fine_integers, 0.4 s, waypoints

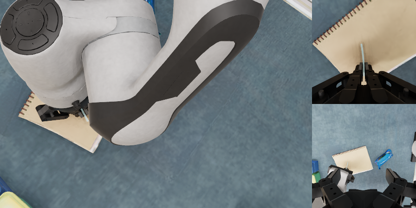R 336 -246 322, 3 1 -100, -100 0 -3, 85. L 448 -116 35, 0 0 -100, -95 32 0, 4. Camera 518 125 790, -21 -19 -96, -68 74 0
33552,-24569,32216,-21970,22038,-167,8490,44842,-11586,3470,18280,-25512,-10,392

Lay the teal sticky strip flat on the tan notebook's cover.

33549,-24571,32212,-21969,22040,-166,8492,44842,-11586,3470,18437,-25406,-66,4374
